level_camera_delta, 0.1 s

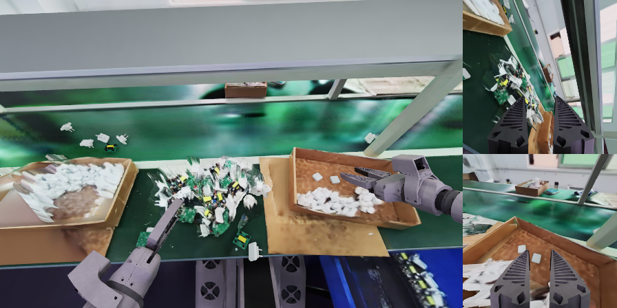R 417 557 321, -24 68 69, 94 -1 33, 55. L -161 462 152, 26 32 91, 36 -91 22, 77. Camera 646, -2 80 60, 100 2 0

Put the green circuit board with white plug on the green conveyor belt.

R516465459497499500502 L525501497507527518501
